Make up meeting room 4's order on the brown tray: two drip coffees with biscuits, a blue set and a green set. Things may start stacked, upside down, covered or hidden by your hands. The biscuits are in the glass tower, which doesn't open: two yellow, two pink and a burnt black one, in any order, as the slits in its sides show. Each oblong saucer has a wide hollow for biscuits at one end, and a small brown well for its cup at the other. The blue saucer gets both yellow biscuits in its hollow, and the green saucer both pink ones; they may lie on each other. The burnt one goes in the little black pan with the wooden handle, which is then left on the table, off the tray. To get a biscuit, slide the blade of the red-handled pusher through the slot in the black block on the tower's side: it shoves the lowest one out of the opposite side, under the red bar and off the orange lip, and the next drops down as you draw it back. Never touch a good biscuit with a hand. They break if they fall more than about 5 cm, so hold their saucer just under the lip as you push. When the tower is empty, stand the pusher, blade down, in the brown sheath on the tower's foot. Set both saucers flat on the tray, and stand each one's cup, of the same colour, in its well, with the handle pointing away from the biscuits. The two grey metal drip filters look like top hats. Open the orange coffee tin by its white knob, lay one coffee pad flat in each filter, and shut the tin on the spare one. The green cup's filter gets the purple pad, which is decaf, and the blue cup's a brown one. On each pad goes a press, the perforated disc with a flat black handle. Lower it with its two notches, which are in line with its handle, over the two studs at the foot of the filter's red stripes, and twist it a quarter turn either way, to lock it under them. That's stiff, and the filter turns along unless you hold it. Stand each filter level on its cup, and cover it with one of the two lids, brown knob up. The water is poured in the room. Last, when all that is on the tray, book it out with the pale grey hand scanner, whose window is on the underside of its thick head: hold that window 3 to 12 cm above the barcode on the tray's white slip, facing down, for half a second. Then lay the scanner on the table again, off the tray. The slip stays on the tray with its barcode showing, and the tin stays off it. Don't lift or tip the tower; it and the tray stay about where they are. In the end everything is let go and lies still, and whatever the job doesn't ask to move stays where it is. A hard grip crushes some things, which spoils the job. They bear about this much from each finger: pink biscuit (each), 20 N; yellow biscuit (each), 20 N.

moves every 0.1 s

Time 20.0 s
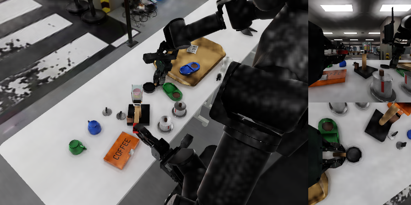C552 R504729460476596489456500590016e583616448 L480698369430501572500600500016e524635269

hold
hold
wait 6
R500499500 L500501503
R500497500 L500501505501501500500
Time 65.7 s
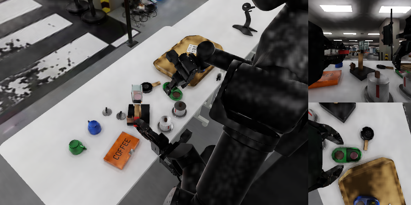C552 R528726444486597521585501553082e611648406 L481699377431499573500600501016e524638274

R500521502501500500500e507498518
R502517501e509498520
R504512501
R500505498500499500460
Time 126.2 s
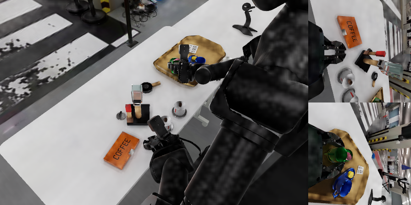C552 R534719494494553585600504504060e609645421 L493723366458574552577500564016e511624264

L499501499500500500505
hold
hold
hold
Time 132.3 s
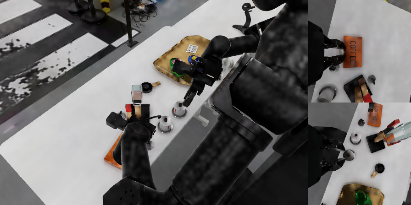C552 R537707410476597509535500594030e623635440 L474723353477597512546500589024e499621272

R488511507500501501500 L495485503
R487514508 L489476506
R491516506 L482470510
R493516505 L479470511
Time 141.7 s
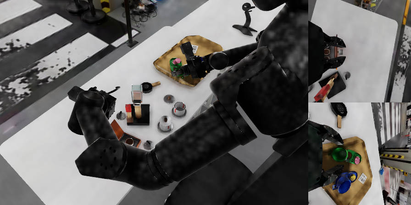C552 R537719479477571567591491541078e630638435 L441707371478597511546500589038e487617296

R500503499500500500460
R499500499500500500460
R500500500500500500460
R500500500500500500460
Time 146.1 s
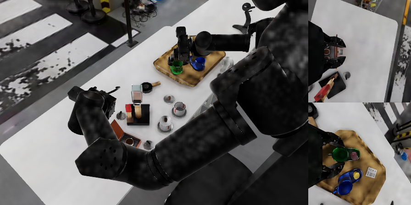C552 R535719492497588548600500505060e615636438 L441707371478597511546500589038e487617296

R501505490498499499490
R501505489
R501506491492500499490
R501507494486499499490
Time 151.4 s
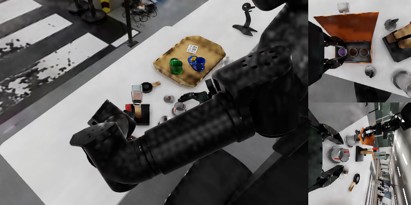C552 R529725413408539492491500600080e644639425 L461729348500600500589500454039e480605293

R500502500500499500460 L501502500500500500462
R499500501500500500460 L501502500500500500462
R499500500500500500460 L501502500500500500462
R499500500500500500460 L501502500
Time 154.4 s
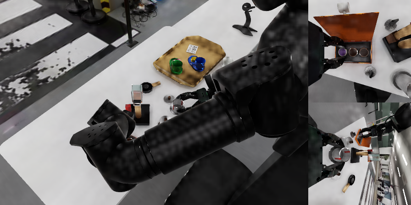C552 R525715409409540492491500600056e647636428 L461729348501600500589500455039e480605293

R472467469 L501501499
R466469463500500501490 L501501499
R462472460e484515482 L501501499
R461482457e477520474 L501501499
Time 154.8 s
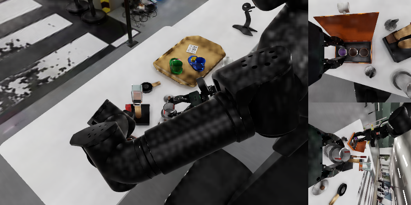C552 R512705394409540492491500600056e643640425 L461729348501600500589500455039e480605293

R460489459499501501490 L501502500
R465500464 L501502499
R470505469 L502501499
R480508480501501500490 L502501499
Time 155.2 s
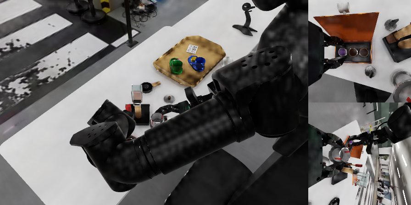C552 R499704380408539492492501600056e633646415 L461729348500600500589500455039e480605293

R486506486 L501501499
R493504494 L501501499
R497500498 L501501499
L501501499
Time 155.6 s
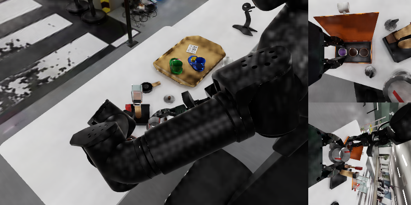C552 R497706377408539493492500600056e630647412 L461729348500600500589500455039e480605293

L501501499
L502501499
L501501499
L501501499
L501501499
L501501499
L501501499
L501501499
L501501499
L501501499
L501501499
L501501499
L501501499
L501501499
L501501499
L501500499
L501498499
L501494500
L501490500
L501485502
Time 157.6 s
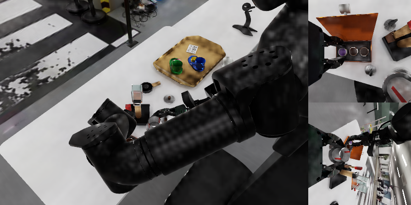C552 R497705377408539493492500600056e629647412 L461727347501600500589500455039e480604292

L502481504
L508476511500497500490
L513472517501495500490
L520465526502494501490
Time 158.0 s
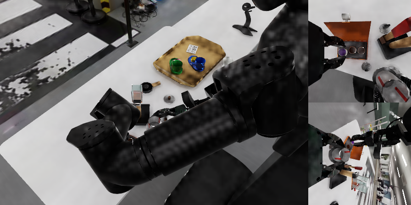C552 R497705377408539493492500600056e629647412 L466718350501600499592499460039e479602292

L525461530501493501490
L529459535501493500490
L529459537502493501490
L527462533502492501490
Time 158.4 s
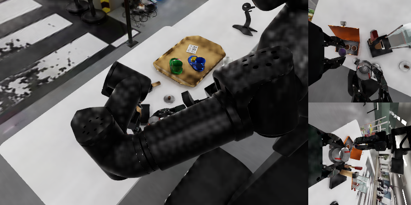C552 R497705377408539493492500600056e629647412 L477703362499600499596500471039e478602298

L528464531502493500490
L522470526501494500490
L512473522501494501490
L502481515501496502490
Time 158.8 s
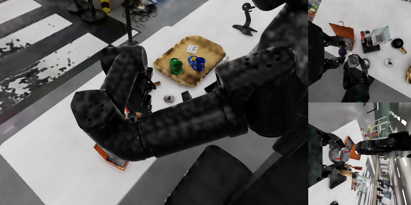C552 R497705377408539493492500600056e629647412 L486692371500600500598500479039e477602307

L501489509500498501490
L501495503e497491506
L498498502e497493503
L497499499
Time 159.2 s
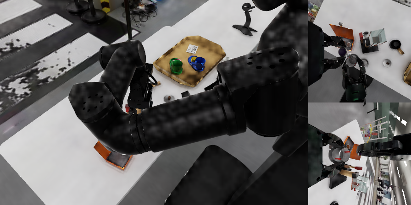C552 R497705377408539493492500600056e629647412 L487691372500600500598500480039e476599310

L499499500
hold
hold
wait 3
L504501501
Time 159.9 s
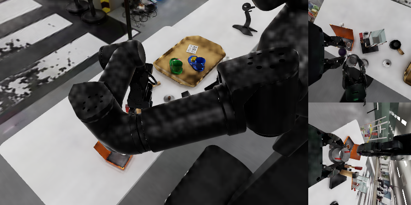C552 R497705377408539493492500600056e629647412 L487690372499600500598501480039e476599310

L508502503
L519505506
L526507509e500496513
L528510510501500499490e499493514
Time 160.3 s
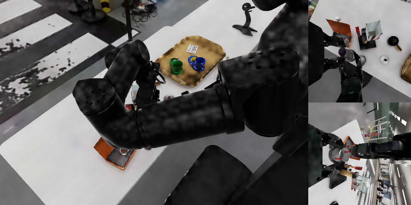C552 R497705377408539493492500600056e629647412 L495692376500600501598500481039e477600314

L520510507
L515511503
L511511503
L505510500e498492506
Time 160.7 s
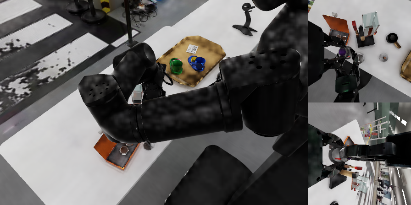C552 R497705377408539493492500600056e629647412 L500695377499600501598501481039e477600317

L503507499e497488505
L498503498500500501514
L500501499500500500510
L501501499500500500508
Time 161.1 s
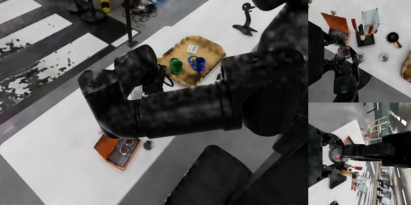C552 R497705377408539493492500600056e629647412 L500697378500600501598500481046e476597318

Le499495502
Le499495502
hold
hold
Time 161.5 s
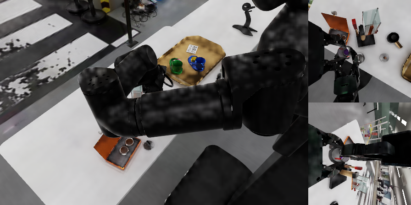C552 R497705377408539493492500600056e629647412 L500697377499600501598501481047e476596318

hold
hold
hold
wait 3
L500498500
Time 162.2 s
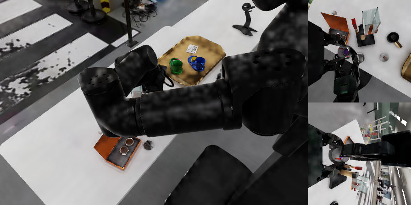C552 R497705377408539493492500600056e629647412 L501697377500600501598500481047e476596318

L500497500
L498493501
L498490501e497487503
L491482505e496480505
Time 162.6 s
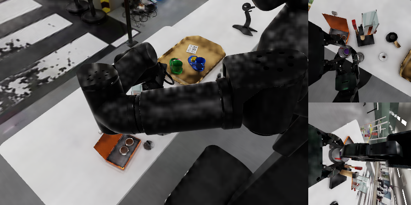C552 R497705377408539493492500600056e629647412 L501694378500600501598500481047e475593319

L485475508
L475466517500501501492
L467460523501501500492
L458455531502501501488
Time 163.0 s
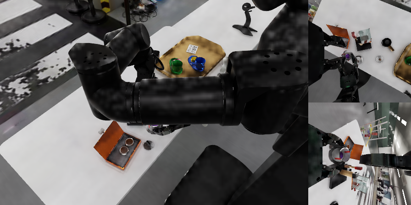C552 R497705377408539493492500600056e629647412 L491681383501600500598499479041e474583323

L455455533502501501492e501460518
L453467536502501501490e504462522
L447480533501501502493
L454506528500500501492
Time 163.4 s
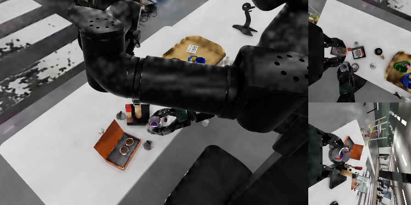C552 R497705377408539493492500600056e629647412 L473670398501600503597499476030e476573331

L458524526500500501495
L468546516499500500495
L475559510499500500500
L485569504499501500500
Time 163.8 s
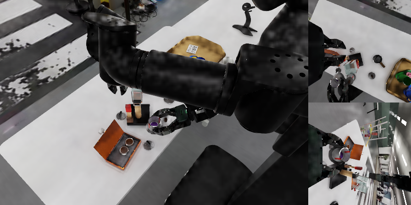C552 R497705377408539493492500600056e629647412 L461688407501600504597500474025e480581341

L490570502
L495564498
L496557497499500499500
L496540497
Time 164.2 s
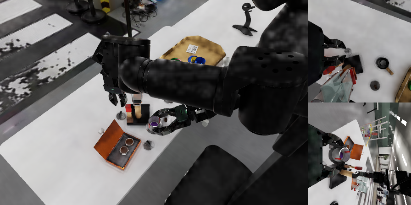C552 R497705377408539493492500600056e629647412 L459711408502600504596500472025e487596348

L497527496
L497513498e507515500
L499506498e502509497
L503502500
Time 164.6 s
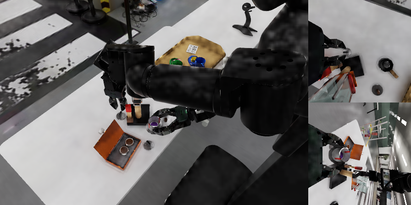C552 R497705377408539493492500600056e629647412 L458716408501600503596500472025e490601349

hold
L499501498
L499501498
hold
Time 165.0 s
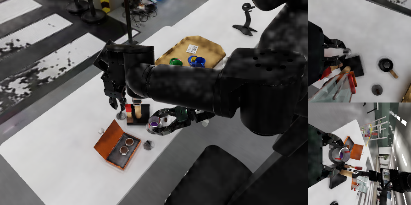C552 R497705377408539493492500600056e629647412 L458716407501600503596499473025e491602349

hold
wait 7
L500505500
L501510499
L502517498
